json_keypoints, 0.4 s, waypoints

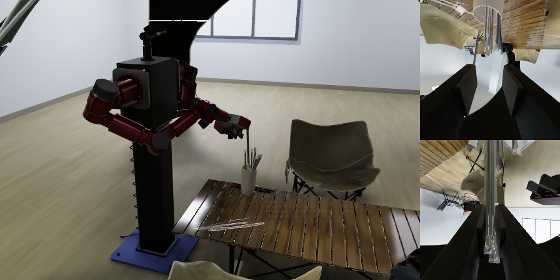R 505 57 398, 39 78 -49, -91 41 -6, 10. L 425 218 286, 75 -63 -21, 61 78 -16, 31. Camera 952 -1674 976, -32 88 -34, 94 34 0
{"right": {"points": [458.6, -36.2, 456.7, 518.9, 51.1, 398.7, 491.8, 63.5, 396.8]}, "left": {"points": [335.2, 292.8, 310.8, 440.7, 237.3, 281.8, 410.0, 197.9, 289.9]}}

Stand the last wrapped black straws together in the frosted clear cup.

{"right": {"points": [458.4, -9.0, 389.5, 517.9, 74.8, 325.9, 493.0, 88.0, 326.4]}, "left": {"points": [335.3, 292.9, 311.0, 440.4, 237.0, 282.1, 410.5, 198.6, 290.1]}}
